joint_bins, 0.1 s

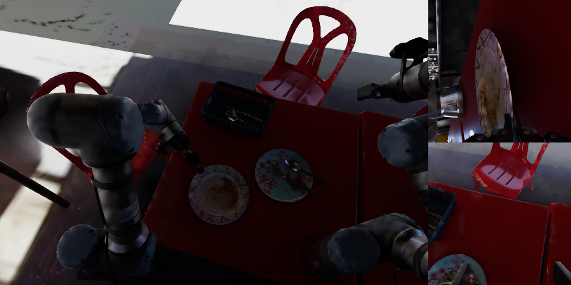R joints -72 -54 -113 -77 81 17, 378 -447 412, 46 -2 -89, -2 -100 1, 87. L joints -94 -119 -113 -95 51 -113, 308 61 38, -69 -59 -43, 32 28 -90, 5. Camera -103 -2 997, 49 1 -87, 1 -100 0

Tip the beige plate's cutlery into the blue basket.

128 128 128 128 128 128 254 128 128 128 129 128 128 103
